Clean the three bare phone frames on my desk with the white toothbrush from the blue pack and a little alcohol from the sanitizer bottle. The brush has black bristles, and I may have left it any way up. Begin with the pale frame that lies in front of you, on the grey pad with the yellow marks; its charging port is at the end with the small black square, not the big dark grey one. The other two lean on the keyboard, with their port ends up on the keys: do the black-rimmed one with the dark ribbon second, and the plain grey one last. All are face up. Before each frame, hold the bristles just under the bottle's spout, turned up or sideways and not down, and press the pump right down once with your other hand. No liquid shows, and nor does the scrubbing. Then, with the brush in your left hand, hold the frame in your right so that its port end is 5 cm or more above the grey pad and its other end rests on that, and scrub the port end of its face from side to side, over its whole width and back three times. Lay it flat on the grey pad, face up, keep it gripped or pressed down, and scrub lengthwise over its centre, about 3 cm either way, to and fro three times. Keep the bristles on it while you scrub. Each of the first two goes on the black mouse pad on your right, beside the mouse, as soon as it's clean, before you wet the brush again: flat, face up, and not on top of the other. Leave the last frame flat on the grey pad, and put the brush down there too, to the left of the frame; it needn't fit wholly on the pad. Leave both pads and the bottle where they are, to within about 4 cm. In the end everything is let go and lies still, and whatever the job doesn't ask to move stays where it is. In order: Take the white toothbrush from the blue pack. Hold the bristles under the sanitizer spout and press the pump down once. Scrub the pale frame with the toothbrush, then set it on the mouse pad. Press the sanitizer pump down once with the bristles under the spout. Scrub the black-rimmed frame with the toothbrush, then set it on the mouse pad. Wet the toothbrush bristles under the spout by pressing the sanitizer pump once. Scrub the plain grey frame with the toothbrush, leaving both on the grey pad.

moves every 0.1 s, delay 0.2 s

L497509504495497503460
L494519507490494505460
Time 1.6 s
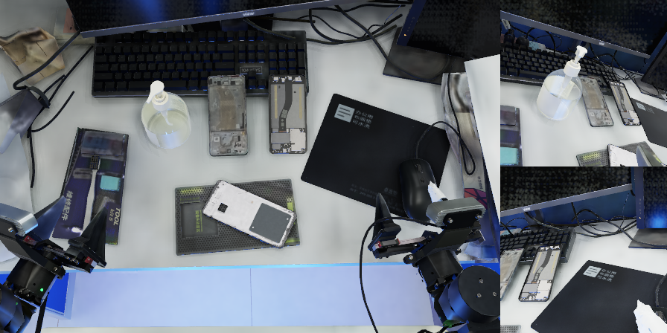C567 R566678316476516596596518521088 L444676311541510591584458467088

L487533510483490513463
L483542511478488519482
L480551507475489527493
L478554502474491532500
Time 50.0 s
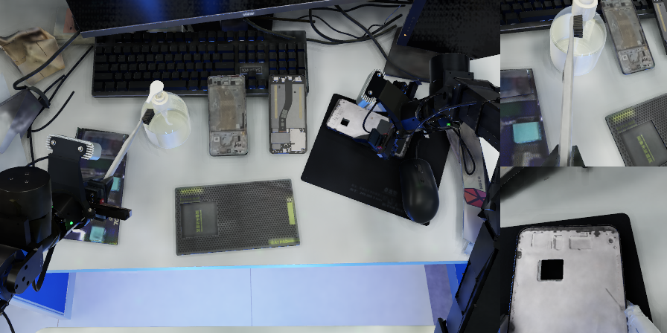C567 R562714366442577526545504589074 L451682324534562571594483471007

R499497501
R499498501
R500498501
hold
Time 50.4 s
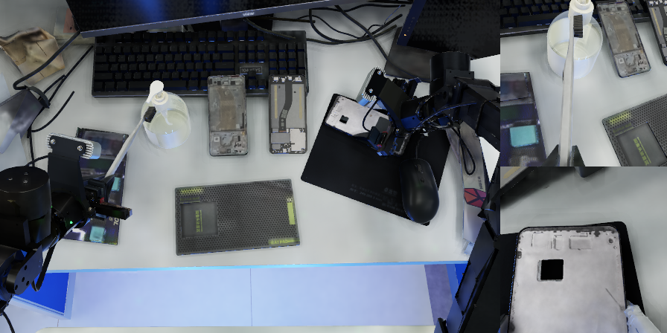C567 R561713367441576527544503590074 L452682324534562571594482470007

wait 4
R500501500
R501503500
R502506501
R503509501
R502510500
R502510499
R501507499499500500514
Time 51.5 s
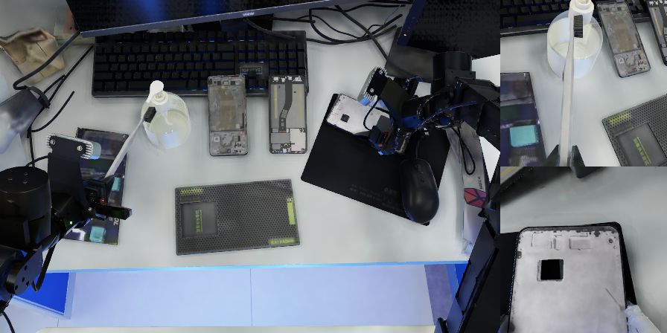C567 R562714367441576527544502590074 L452682324534562571594482470007

R500506498499500500509
R499506498498500500507
R500506498
R500506498
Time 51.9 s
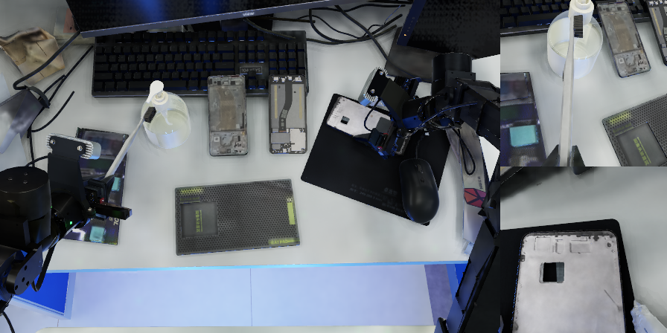C567 R562714368441576528544502590083 L452682324534562571594482470007

R500506497
R500505497
R500503498
R500503499
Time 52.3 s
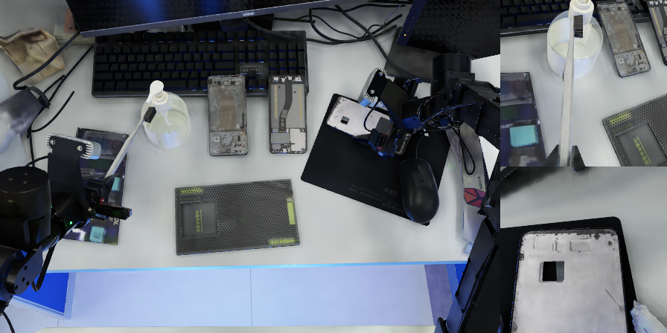C567 R562715367441576527544503590083 L452682324534562571594482470007

R501502499
hold
hold
hold
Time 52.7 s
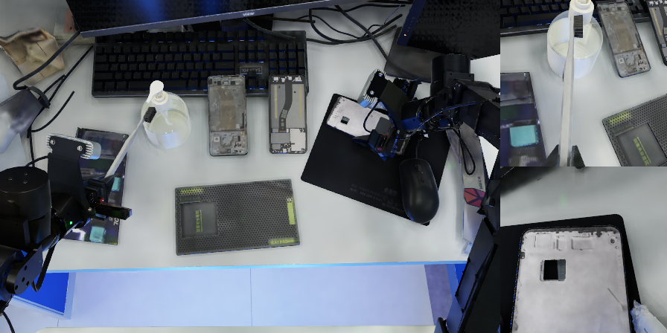C567 R562716367441576526544503590083 L452682324534562571594482470007

R502491499
R503483499
R496468497501501500500
R489457498503502501500
R463459494504504504460
R441466490504506506460
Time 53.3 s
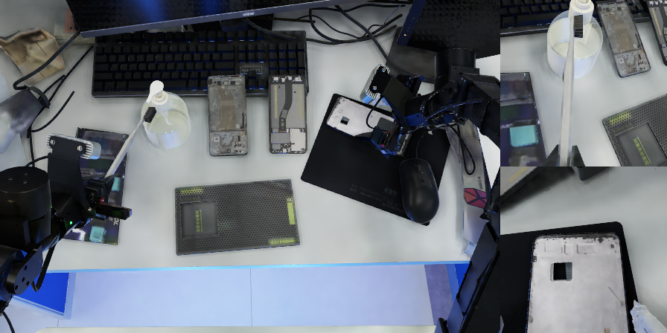C567 R562708366441576527545503589083 L452682324534562571594482470007

R429469490505508508460
R430467494507510508460
R429466496508511509463
R426464495508511510480
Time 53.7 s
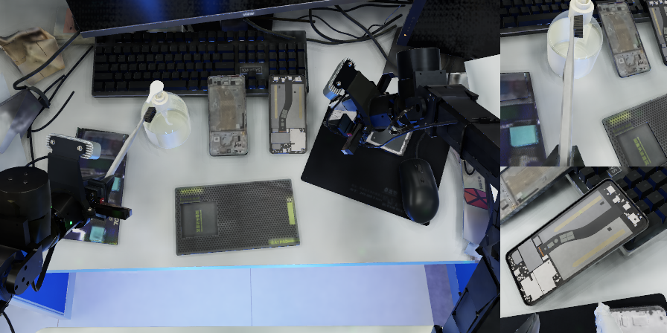C567 R540696360438571533549502587029 L452682324534562571594482470007

R428464495507512510500
R430464495507512509500
R433465495507512509500
R432463495507511510500
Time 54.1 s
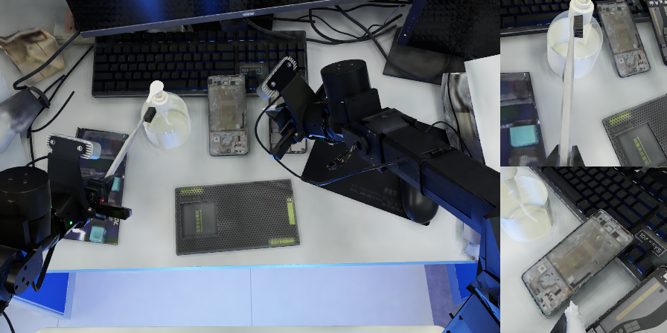C567 R508685355437562546559500581000 L452682324534562571594482470007

R444469498506510509500
R457476499505508507500
R479484503504506505500
R493489505503504503500
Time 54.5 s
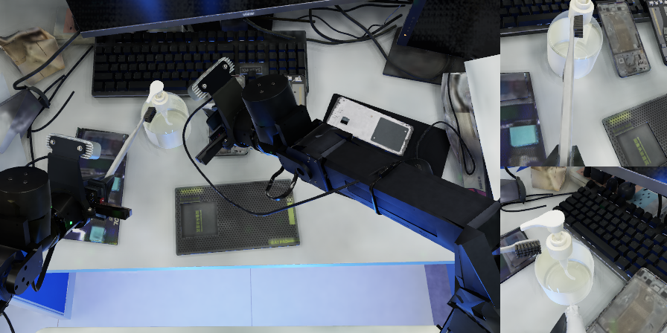C567 R487676351436554555565500576000 L452682324534562571594482470007

R499492506502503502500
R500493506502502502500
R499494504502501502500
R499494504
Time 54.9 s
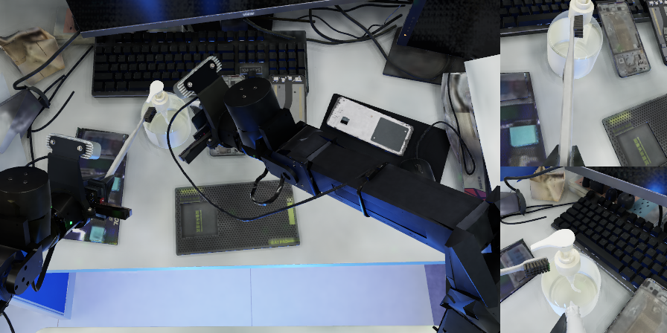C567 R483675352437553558568500573000 L452682324534562571594482470007

R499494503
R500496503
R500497502
hold
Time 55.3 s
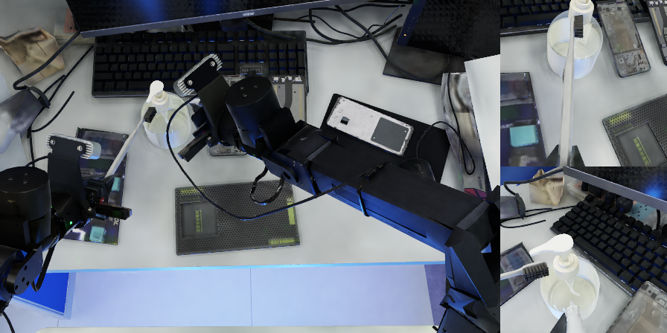C567 R483674352437551559568500573000 L452682324534562571594482470007

hold
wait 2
R492500505
R484501511
R470503519
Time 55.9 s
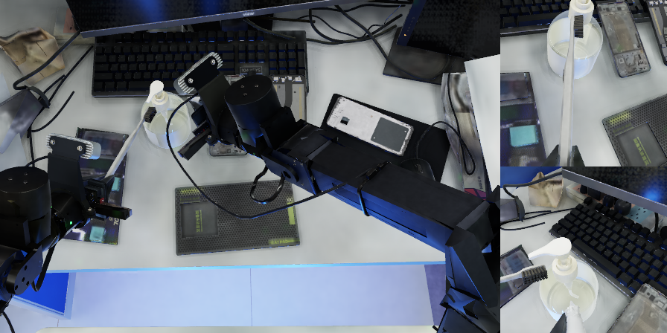C567 R482673354437550559569500573000 L452682324534562571594482470007

R461505525
R467510521
R477514515
R490522506497500497500
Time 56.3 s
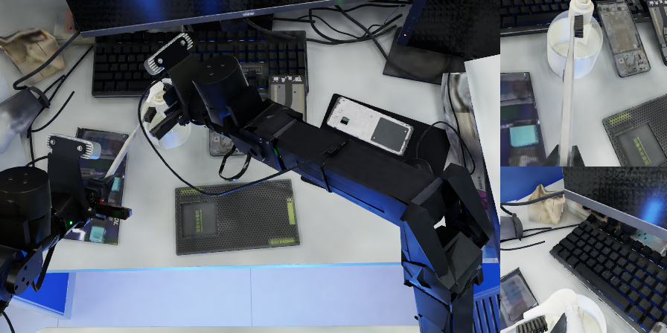C567 R469674363436549559568500573000 L452682324534562571594482470007

R498528499495500496500
R503535494493500493500
R507545490491500491500
R511557485488500488500
